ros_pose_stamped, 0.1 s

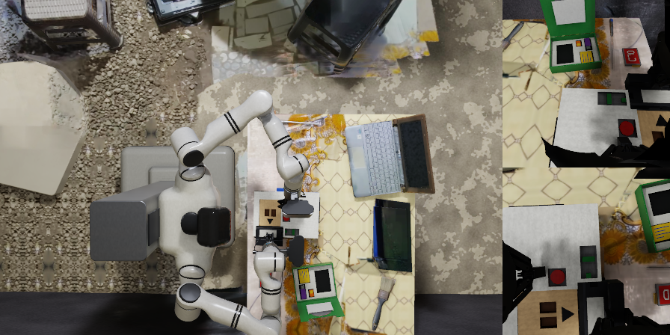R 247 -98 114, 0 0 -100, -4 -100 0, 22. L 320 15 107, 0 -51 -86, -100 0 0, 0. Camera 201 215 1998, -1 -3 -100, 100 0 -1
right_pose: {position: {x: 0.2471, y: -0.0977, z: 0.1135}, orientation: {x: -1.000, y: 0.018, z: 0.001, w: 0.002}}
right_gripper: {position: 0.0219}
left_pose: {position: {x: 0.3204, y: 0.0150, z: 0.1067}, orientation: {x: 0.683, y: -0.682, z: 0.187, w: 0.185}}
left_gripper: {position: 0.0000}

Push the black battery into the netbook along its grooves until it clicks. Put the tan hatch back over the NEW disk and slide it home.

right_pose: {position: {x: 0.2474, y: -0.0854, z: 0.1135}, orientation: {x: -1.000, y: 0.017, z: 0.000, w: 0.003}}
right_gripper: {position: 0.0071}
left_pose: {position: {x: 0.3194, y: 0.0188, z: 0.1016}, orientation: {x: 0.685, y: -0.682, z: 0.180, w: 0.182}}
